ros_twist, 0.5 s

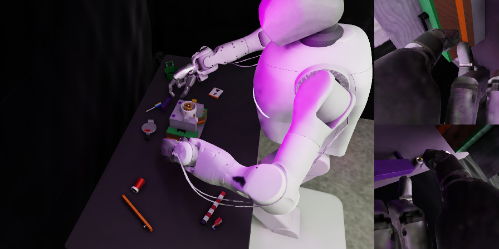R 513 -142 68, 8 62 -78, -99 12 0, 29, tips -49 -74 200, -46 -111 199, -28 -77 98, -6 -78 91, 12 -85 82. L 443 136 71, -7 -76 -64, 89 24 -39, 5, tips -42 90 191, -42 102 190, -26 79 99, -6 81 93, 13 87 83. Camera 227 890 994, 16 -67 -72, -97 -22 0

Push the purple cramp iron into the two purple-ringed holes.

right_twist: {linear: {x: 0.070, y: -0.061, z: -0.015}, angular: {x: -0.24, y: 0.01, z: -0.06}}
right_gripper: {position: 0.032}
right_thumb: {thumb_x: 0.000, thumb_y: 0.000, thumb_z: 0.000}
right_index: {index_x: 0.000, index_y: 0.000, index_z: 0.000}
right_middle: {middle_x: 0.000, middle_y: 0.000, middle_z: 0.000}
right_ring: {ring_x: 0.000, ring_y: 0.000, ring_z: 0.000}
right_little: {little_x: 0.000, little_y: 0.000, little_z: 0.000}
left_twist: {linear: {x: 0.000, y: 0.000, z: 0.000}, angular: {x: 0.00, y: 0.00, z: 0.00}}
left_gripper: {position: 0.005}
left_thumb: {thumb_x: 0.000, thumb_y: 0.000, thumb_z: 0.000}
left_index: {index_x: 0.000, index_y: 0.000, index_z: 0.000}
left_middle: {middle_x: 0.000, middle_y: 0.000, middle_z: 0.000}
left_ring: {ring_x: 0.000, ring_y: 0.000, ring_z: 0.000}
left_little: {little_x: 0.000, little_y: 0.000, little_z: 0.000}
